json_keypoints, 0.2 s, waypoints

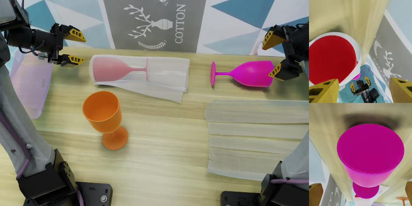R 387 -287 99, 11 45 -88, -99 -2 -13, 93. L 408 276 106, 36 -72 -59, 87 2 50, 56. Camera -84 -5 568, 55 7 -83, 7 -100 -4
{"right": {"points": [374.6, -341.3, 205.4, 443.4, -285.6, 106.6, 331.3, -288.0, 91.9]}, "left": {"points": [365.7, 363.2, 176.7, 441.4, 277.1, 124.6, 375.2, 275.5, 86.8]}}

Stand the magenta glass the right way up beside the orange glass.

{"right": {"points": [373.4, -342.6, 180.9, 443.2, -287.1, 82.3, 329.8, -289.0, 67.4]}, "left": {"points": [367.0, 350.2, 154.2, 442.1, 263.8, 101.8, 375.7, 261.9, 64.9]}}
